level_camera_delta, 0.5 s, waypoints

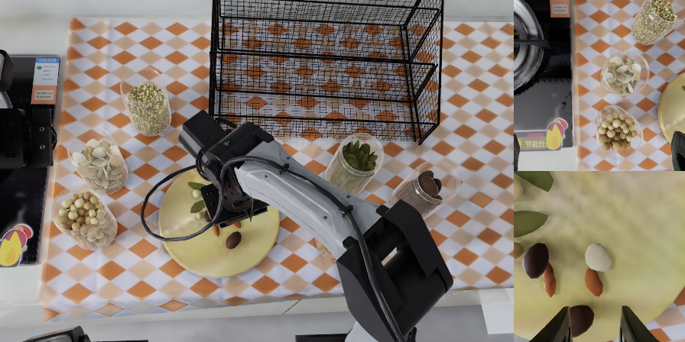R 23 805 244, 2 100 -1, 93 -1 37, 34. L -273 579 268, 0 90 44, 100 -2 3, 98. Camera 878, 7 93 37, 100 -7 0

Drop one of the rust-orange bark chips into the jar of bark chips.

R499533498500500501499 L500500500
